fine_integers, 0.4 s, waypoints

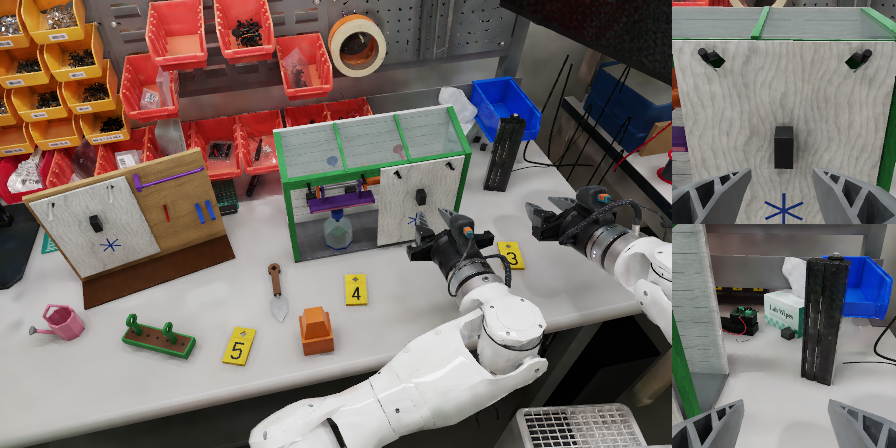R 579 -402 152, 93 19 -33, 20 -98 0, 46. L 575 -192 158, 98 12 -14, 12 -99 1, 33. Camera -8 10 774, 69 -3 -73, -8 -100 -3
57935,-40198,15249,-24517,-2487,-17461,4552,57478,-19236,15775,-23172,-1437,-20084,3290

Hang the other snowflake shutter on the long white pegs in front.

57931,-40203,15233,-24518,-2485,-17455,4457,62475,-18732,15087,-23087,-1386,-20062,3364
